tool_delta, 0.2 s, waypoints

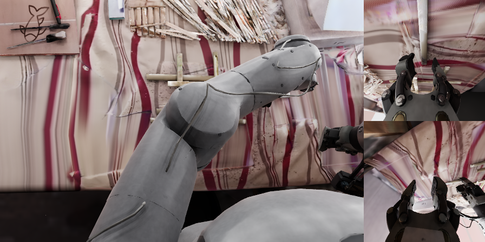R 485 735 87, 1 100 0, -94 1 33, 40. L 337 830 234, 7 100 0, 7 0 -100, 40. Camera 852, 15 97 18, 99 -15 0

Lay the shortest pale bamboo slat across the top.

R500500500500500500501 L499500507500500500501
